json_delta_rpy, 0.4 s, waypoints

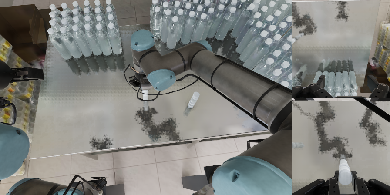R 445 3 138, 0 0 -100, 0 100 0, 28. L 373 363 413, 47 0 -88, 1 100 0, 87. Camera 55 27 866, 42 -3 -91, -11 -99 -2

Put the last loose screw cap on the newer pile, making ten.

{"right": {"position": {"x": 0.1, "y": -0.2, "z": 15.7}, "rotation": {"roll": 0.0, "pitch": 0.1, "yaw": 0.0}, "grip": 0.81}}
